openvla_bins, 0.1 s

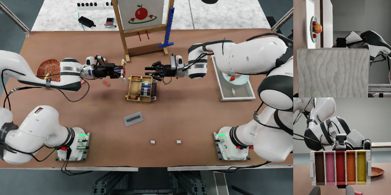R 2 -163 783, -100 2 -1, -2 -93 36, 32. L -144 -165 791, 100 -2 -1, -2 -36 -93, 73. Camera 928, -1 -36 -93

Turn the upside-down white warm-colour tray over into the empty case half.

119 128 128 128 128 128 91 128 128 128 128 128 128 92
